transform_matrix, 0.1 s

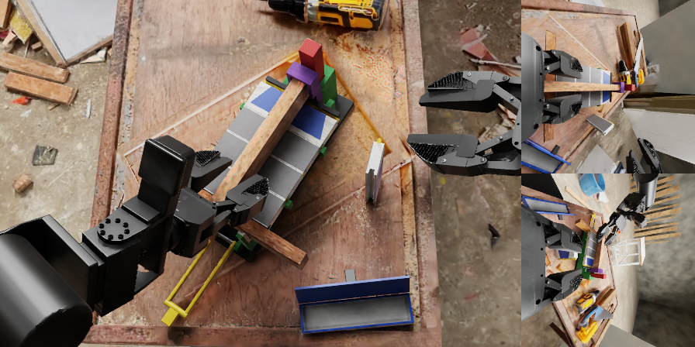R 387 -212 207, 54 72 -42, 80 -60 0, 41. L 434 16 125, 48 -57 -67, -76 -65 0, 40. Camera 141 -52 849, 36 5 -93, -29 -94 -17
right matrix: 0.258 0.798 0.545 0.387 0.337 -0.603 0.723 -0.212 0.905 -0.003 -0.425 0.207; gripper: 0.041
left matrix: 0.428 -0.764 0.483 0.434 -0.510 -0.645 -0.569 0.016 0.746 -0.003 -0.666 0.125; gripper: 0.040

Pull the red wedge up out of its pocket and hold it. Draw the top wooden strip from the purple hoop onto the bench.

right matrix: 0.269 0.765 0.585 0.417 0.322 -0.644 0.694 -0.200 0.908 0.002 -0.419 0.206; gripper: 0.042
left matrix: 0.429 -0.764 0.482 0.434 -0.511 -0.645 -0.568 0.016 0.745 -0.003 -0.667 0.125
